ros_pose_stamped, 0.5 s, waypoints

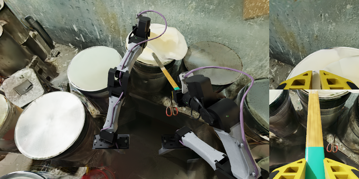R 164 -138 1117, 66 19 -73, 25 -97 -2, 18. L 645 19 1078, 95 4 -31, 3 -100 -1, 9. Camera -122 45 1694, 46 2 -89, 0 -100 -2
right_pose: {position: {x: 0.1638, y: -0.1381, z: 1.1171}, orientation: {x: -0.922, y: -0.115, z: -0.364, w: 0.058}}
right_gripper: {position: 0.0181}
left_pose: {position: {x: 0.6450, y: 0.0189, z: 1.0779}, orientation: {x: -0.809, y: -0.011, z: -0.587, w: 0.014}}
left_gripper: {position: 0.0086}

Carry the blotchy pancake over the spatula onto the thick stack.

right_pose: {position: {x: 0.1594, y: -0.1915, z: 1.1200}, orientation: {x: -0.938, y: -0.036, z: -0.345, w: 0.012}}
right_gripper: {position: 0.0000}
left_pose: {position: {x: 0.6619, y: 0.0586, z: 1.0286}, orientation: {x: -0.838, y: -0.012, z: -0.546, w: 0.013}}
left_gripper: {position: 0.0000}
